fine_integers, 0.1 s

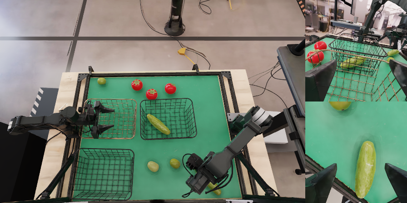R -245 -206 95, -1 1 -100, 72 -70 -2, 72. L 13 216 164, 5 -100 -7, -98 -6 17, 80. Camera -309 12 1033, 43 0 -90, -2 -100 -1
-24504,-20621,9510,-28810,-12150,67,7204,1301,21557,16432,13722,-11076,10871,7980

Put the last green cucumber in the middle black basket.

-25499,-22567,9091,-29311,-11673,958,7298,1305,21559,16403,13732,-11083,10868,7980
